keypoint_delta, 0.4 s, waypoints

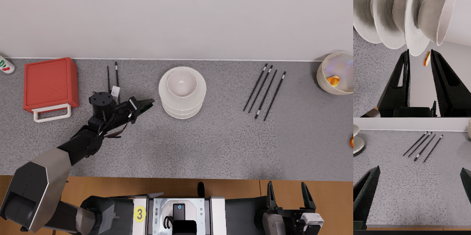R 342 644 -32, 2 12 99, 100 -1 -2, 94. L -91 656 244, 74 43 53, 35 -90 25, 28. Camera 843, 0 96 28, 100 -1 0

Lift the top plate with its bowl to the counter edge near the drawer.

L535553527505481501514476508
